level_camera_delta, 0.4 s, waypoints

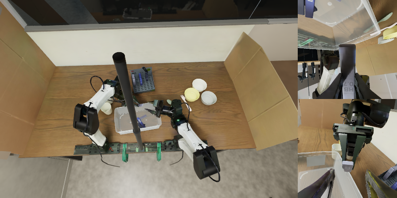R -9 778 377, -95 9 30, 27 -25 93, 43. L -74 817 404, 78 59 -22, 39 -18 90, 18. Camera 1007, 0 88 48, 100 0 0

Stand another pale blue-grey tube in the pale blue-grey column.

R499503499499500499501 L502492500500500498496
